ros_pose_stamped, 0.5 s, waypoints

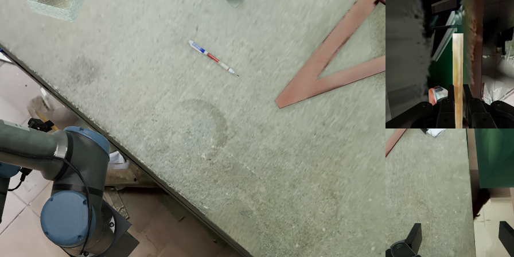R 371 -320 410, 47 -2 -88, -1 -100 2, 88. L 136 593 -156, 77 0 -63, -63 1 -77, 12. Camera 85 -34 1262, 22 19 -96, 64 -77 0
right_pose: {position: {x: 0.3707, y: -0.3202, z: 0.4104}, orientation: {x: 0.970, y: 0.000, z: 0.244, w: 0.012}}
right_gripper: {position: 0.0876}
left_pose: {position: {x: 0.1363, y: 0.5932, z: -0.1556}, orientation: {x: -0.635, y: 0.643, z: -0.300, w: 0.306}}
left_gripper: {position: 0.0118}

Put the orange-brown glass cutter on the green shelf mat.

left_pose: {position: {x: 0.2332, y: 0.5944, z: -0.2214}, orientation: {x: -0.633, y: 0.636, z: -0.311, w: 0.312}}
left_gripper: {position: 0.0001}
